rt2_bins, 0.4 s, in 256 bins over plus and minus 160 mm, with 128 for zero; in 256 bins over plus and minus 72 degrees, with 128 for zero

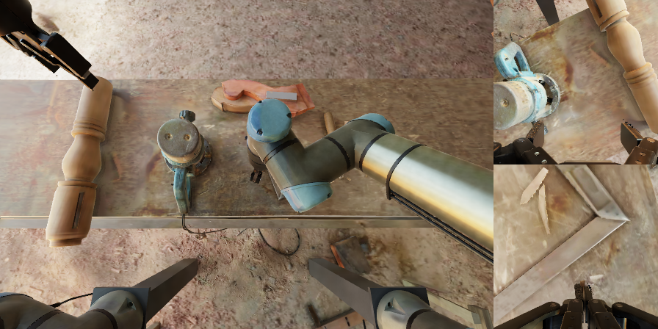R 426 -6 56, 0 0 -100, -94 34 0, 4. L 529 363 348, -1 0 -100, 42 91 0, 84. Camera 258 32 669, 28 0 -96, 0 -100 0

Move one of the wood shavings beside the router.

0 100 159 109 128 128 128 255 128 128 128 128 128 128 11
